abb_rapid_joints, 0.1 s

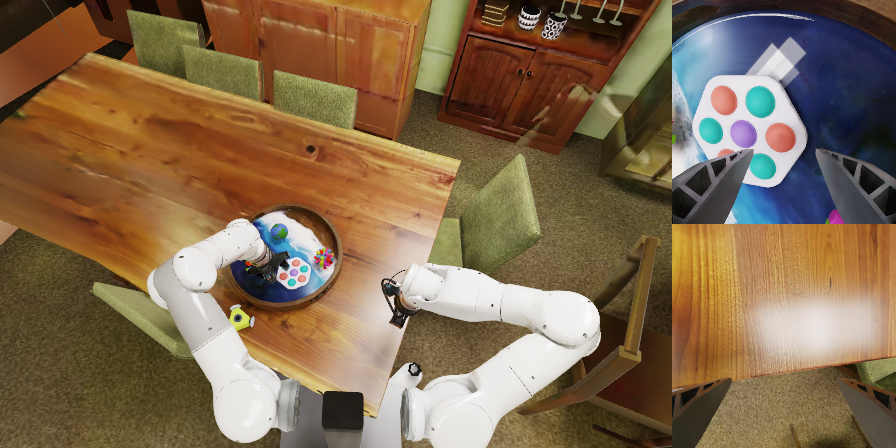R joints 38 -39 -49 -128 97 56 -6, 341 -151 132, 17 5 -98, 90 -42 13, 81. L joints -30 -53 74 -84 2 -33 -15, 478 265 60, 11 -23 -97, -41 87 -26, 49. Camera -121 20 1319, 54 4 -84, 6 -100 0
T_ROB_R: MoveAbsJ [38.2,-39.3,-49.2,-128.2,96.6,55.8,-5.8], vmax, fine, tool0;
T_ROB_R: g_MoveTo 81.4;
T_ROB_L: MoveAbsJ [-29.8,-53.5,74.1,-83.5,1.8,-33.1,-15.5], vmax, fine, tool0;
T_ROB_L: g_MoveTo 49.4;

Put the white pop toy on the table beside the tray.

T_ROB_L: MoveAbsJ [-27.5,-54.5,73.4,-82.5,1.6,-32.1,-14.9], vmax, fine, tool0;
T_ROB_L: g_MoveTo 48.8;
